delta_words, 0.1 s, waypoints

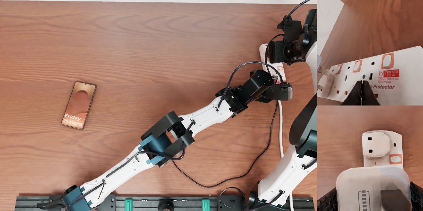R 408 788 454, -3 90 43, 100 1 6, 65. L 405 837 386, 77 37 52, 17 66 -73, 0. Camera 888, 1 95 32, 100 -1 0

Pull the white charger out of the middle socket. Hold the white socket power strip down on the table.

R right 0 tipaway 0 close 5 L left 50 up 20 near 30 tipnear 1 tipleft 1
